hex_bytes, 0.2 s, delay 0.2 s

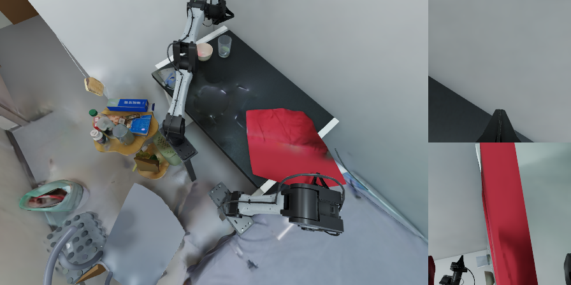R 409 829 187, 30 20 93, -13 98 -16, 98. L 87 659 989, 85 39 35, 50 -79 -34, 0. Camera 846, 0 92 40, 100 0 0

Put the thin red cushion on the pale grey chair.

7027DF7F279882180A004800800800800800800FFF
